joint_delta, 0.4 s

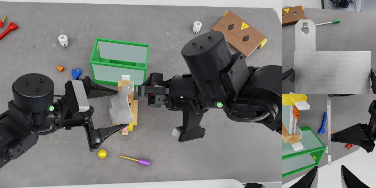R joints 49 70 78 -50 -4 -136, 229 -41 281, 39 60 -70, -22 79 57, 23. L joints -34 63 38 2 37 17, 219 22 209, 25 -91 -32, -97 -25 -4, 82. Camera 1 4 704, 46 -7 -89, -4 -100 5

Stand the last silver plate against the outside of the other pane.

R498534482551494495499 L499500500500498500459
